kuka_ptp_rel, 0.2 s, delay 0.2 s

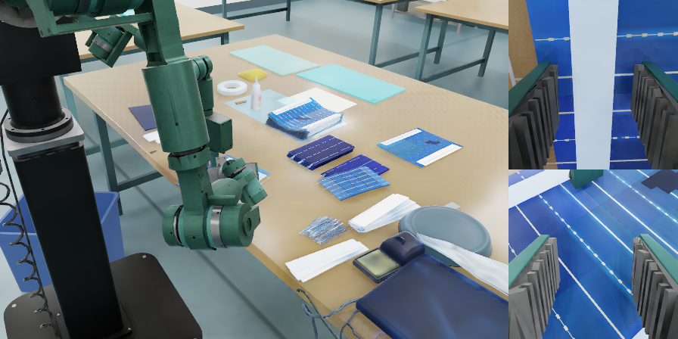R joints -92 75 65 -82 61 35 -63, 342 -72 25, 27 75 -61, 94 -34 0, 35. L joints 36 111 -15 -31 -49 74 -85, 358 25 19, 1 0 -100, 28 -96 0, 34. Camera -124 -987 681, 45 73 -52, 85 -53 0

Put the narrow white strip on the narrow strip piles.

R: GRIP(33.6)
L: GRIP(31.0)
